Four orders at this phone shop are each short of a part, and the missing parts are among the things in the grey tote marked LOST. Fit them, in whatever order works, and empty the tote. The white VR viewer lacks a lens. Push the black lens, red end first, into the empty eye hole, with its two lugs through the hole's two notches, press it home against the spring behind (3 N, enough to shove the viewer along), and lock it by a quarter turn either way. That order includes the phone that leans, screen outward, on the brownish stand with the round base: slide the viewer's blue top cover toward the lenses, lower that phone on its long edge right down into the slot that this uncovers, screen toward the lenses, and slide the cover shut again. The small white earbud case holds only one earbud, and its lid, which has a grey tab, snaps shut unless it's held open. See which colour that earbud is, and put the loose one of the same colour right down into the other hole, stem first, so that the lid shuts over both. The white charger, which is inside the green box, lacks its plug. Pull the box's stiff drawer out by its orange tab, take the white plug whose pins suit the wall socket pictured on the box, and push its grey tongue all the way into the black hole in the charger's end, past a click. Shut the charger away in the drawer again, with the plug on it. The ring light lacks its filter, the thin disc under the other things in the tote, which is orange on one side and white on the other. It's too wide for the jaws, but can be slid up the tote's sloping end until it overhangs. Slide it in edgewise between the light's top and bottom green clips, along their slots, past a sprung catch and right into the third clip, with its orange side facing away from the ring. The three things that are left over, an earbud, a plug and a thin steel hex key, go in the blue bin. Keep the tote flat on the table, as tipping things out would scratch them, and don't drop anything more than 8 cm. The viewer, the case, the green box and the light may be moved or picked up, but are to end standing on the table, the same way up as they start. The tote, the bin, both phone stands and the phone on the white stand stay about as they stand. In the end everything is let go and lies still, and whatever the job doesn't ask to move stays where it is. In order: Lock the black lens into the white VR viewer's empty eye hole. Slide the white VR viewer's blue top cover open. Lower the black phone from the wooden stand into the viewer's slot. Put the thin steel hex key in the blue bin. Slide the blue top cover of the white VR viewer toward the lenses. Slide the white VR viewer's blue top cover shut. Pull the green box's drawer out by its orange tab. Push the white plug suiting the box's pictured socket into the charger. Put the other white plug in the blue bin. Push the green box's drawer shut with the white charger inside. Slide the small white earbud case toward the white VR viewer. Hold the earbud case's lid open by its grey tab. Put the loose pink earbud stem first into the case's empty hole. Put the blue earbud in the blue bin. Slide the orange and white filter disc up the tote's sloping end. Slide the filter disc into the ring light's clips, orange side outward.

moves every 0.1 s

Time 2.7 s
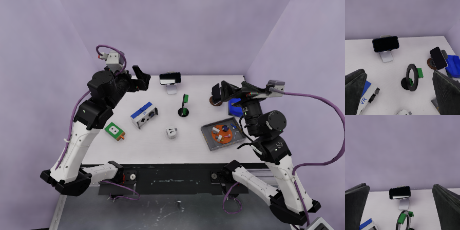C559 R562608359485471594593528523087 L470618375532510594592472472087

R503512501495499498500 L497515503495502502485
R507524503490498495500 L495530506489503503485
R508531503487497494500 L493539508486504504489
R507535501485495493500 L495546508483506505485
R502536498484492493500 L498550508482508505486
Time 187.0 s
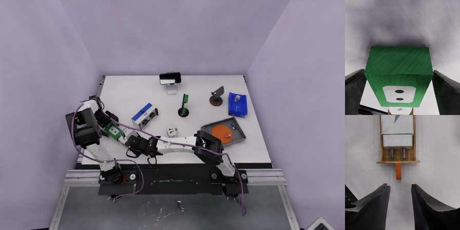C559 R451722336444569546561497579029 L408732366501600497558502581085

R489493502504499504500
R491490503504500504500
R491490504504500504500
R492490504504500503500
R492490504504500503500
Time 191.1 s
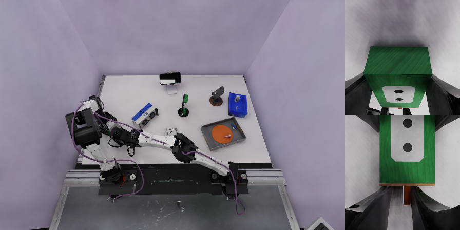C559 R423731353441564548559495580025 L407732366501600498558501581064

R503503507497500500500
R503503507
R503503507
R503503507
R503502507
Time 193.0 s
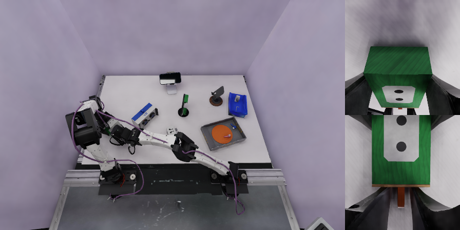C559 R424732355441566546559497580025 L407732366501600498558501581064

R516469487
R520453484499500500500
R516448485
R525451487496503501500
R540464489494506498500
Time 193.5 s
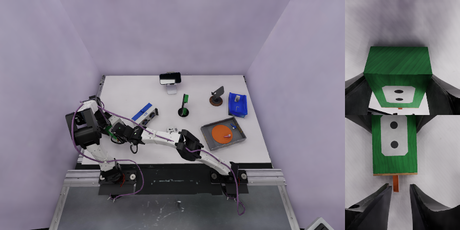C559 R429722354441564549562498578024 L407732366501600498558501581064

R553477491491509496500
R544483494493507496500
R545483496492508497500 L501500500499500500515
R546483495492509498500 L501500500499500500515
R554486491490510497500 L501500500499500500514
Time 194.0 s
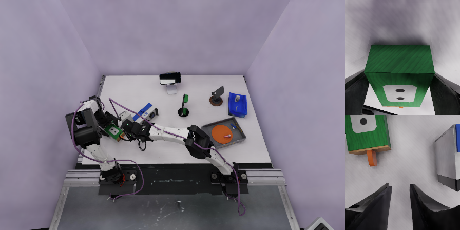C559 R444719356448569550572503570024 L408732365501600496558502581077

R544484491492508498500 L499500503
R544482492492508498500 L499488505
R548485491491509497500 L499477506
R557491489489510496500 L500465506502501501500
R549492489491508496500 L498466509504501501500
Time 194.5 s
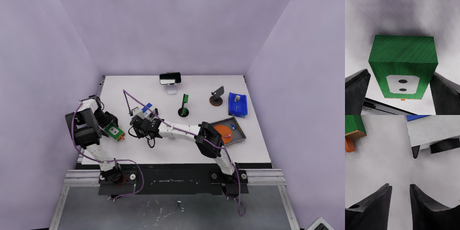C559 R458715358455573552581508559024 L408729364502600494558504581078

R549491490491508496500 L504464509505504501500
R550492488490508496500 L510466506505508501500
R558495487488509495500 L515464506505511501500
R550496486489507495500 L512469507506510501500
R550494486489507496500 L514471507506512501500
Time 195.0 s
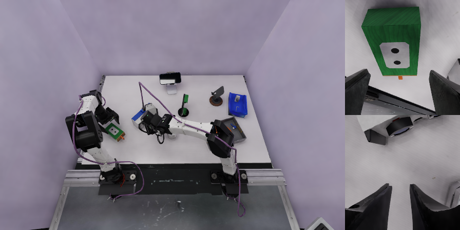C559 R473712361463576553588512546024 L412719365502600495564502577078

R550496483488507497500 L516473506507514500500
R558500481486508496500 L521472506507517500500
R549500481488506496500 L516475507507515500500
R549499482487506496500 L516475508508515501500
R549500480487506496500 L517477507508515501500
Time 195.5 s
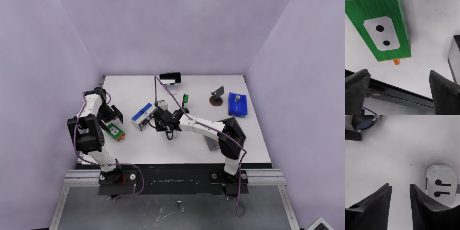C559 R487709363469580552593515533024 L420714364503600498575500566078

R557503479485508495500 L521476507508517500500
R549503479486506496500 L517478508508515500500
R549502478486506496500 L516479508508515500500
R550504477485506496500 L517480508508515500500
R557506476484507496500 L521479508508518500500
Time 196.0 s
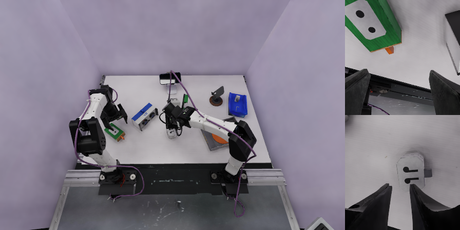C559 R503708364476584549597517518024 L427710364503600500585498552078

R548505476486505496500 L518480509508515500500
R547504475486505496500 L518480509509515500500
R547505474485505497500 L518481508509515499500
R555507475483507496500 L522480508509517499500
R548507475484506496500 L518482509508515499500
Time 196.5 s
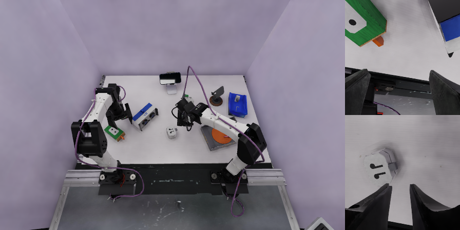C559 R520707367483588545599517503024 L435706363504600502593496537078

R545506473484505497505 L519482509509515499500
R545508471484505497505 L520483509509515499500
R552509470482506497500 L523483508509517499500
R544507472484505497500 L519483509509515499500
R542507470484504498500 L519484509509515498505
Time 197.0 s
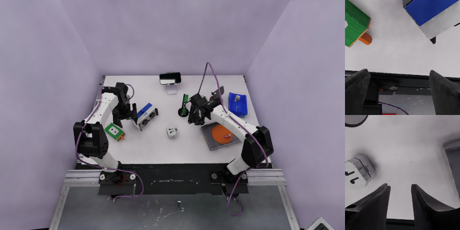C559 R535707368490591539598516487029 L442704363505600504598494520078

R542508469483503498500 L520484509509515498505
R548509469482505498500 L525484509509518498500
R541507470484503498500 L521484510509515498500
R538507468484502499500 L521485510509515498500
R537507466483502500500 L521487509509515498500
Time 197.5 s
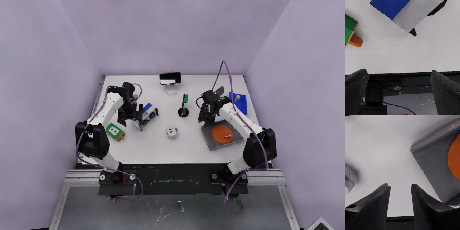C559 R551707369496594533595514473029 L449703363506600505600493504082

R544508468482504500500 L525487509510517497500
R535508468483503500500 L521487510510515497500
R532507467483502501500 L522487512510515497500
R531507467483502502500 L523487514511515496500
R537507469482504502500 L528487515512518496500
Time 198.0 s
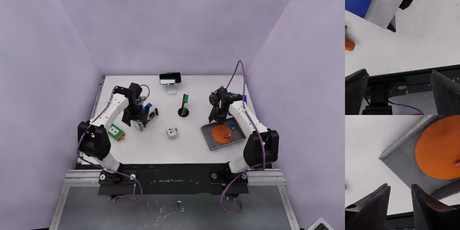C559 R568708369501597525590510459029 L456702361508600506599493487082

R530507471483502502500 L524489515511515496500
R526507472483502503500 L525490516511515496500
R525506474483502504500 L526492517511516496500
R531505476482504504500 L531493517511518495500
R525504476484503504500 L527494517510515495500
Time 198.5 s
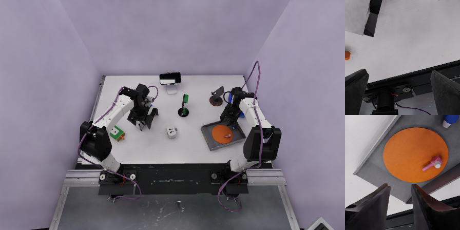C559 R585710369505599516584505445029 L464702361511599508595492469082

R522505475484502504500 L527496517510515495500
R522506475484502505500 L528498517509515496500
R530506476483505505500 L532500517509518496500
R523505477484504505500 L529500516508515496500
R506503475487500505500 L534502517509518495500
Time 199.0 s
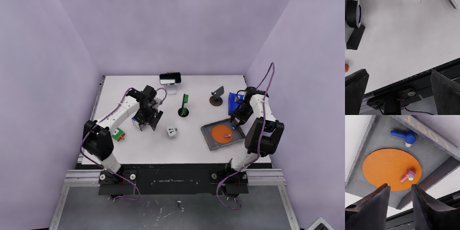C559 R600713370506600507576500435029 L471703361513599509588492454082

R490500475489496505500 L539504517510522495500
R485499475490494505500 L547507516511526495500
R485499476490495505500 L552510516511529494500
R485499476490495505500 L552511516511529493500
R485499477491495505500 L553512517512529493505
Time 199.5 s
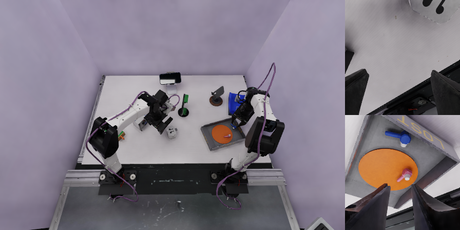C559 R600713368505600505576499436029 L484708360517598508571494430082

R486499478491495505500 L552514518512528493505
R488499482493497504500 L549513517511525492500
R491499485495498504500 L544511518510522492500
R494500490497499503500 L538508518509518492500
R496500494 L534506517509516493500
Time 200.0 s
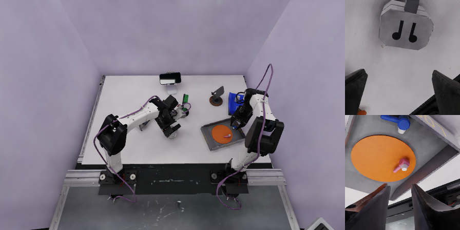C559 R597713364502600498579497439029 L495715360521598508551496414085

R498499497 L532504516508513493500
L530503515508511493500
R500498501 L528502514507510493500
R501498502 L526501514507509493500
R501499502 L525501513506509493500
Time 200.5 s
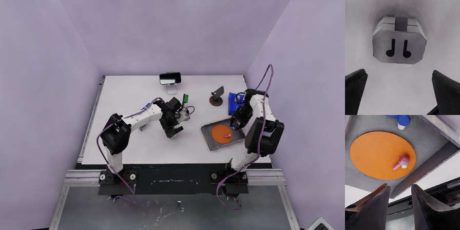C559 R597712363501600498579498439029 L499718361523597508542498409085

L525502512506509494500
L524502512505508494500
L522500512505506494500
L520498512505505494500
L518496513505504494500
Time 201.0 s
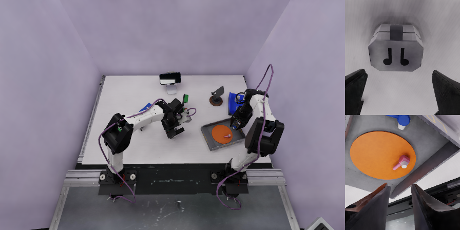C559 R597712363501600498579498439029 L501720361523597508538498408085

L518495512505503494500
L518495512505503494500
L518495512505503494500
L516496511504503494500
L511498507502502496500
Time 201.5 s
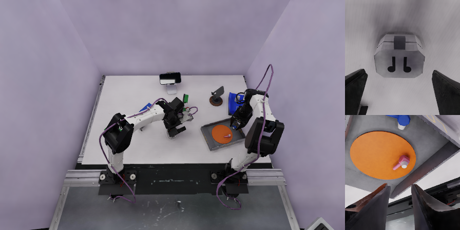C559 R597712363501600498579498439029 L504719363528596511536500407085

L506499503
hold
hold
hold
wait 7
L498509499500500500496
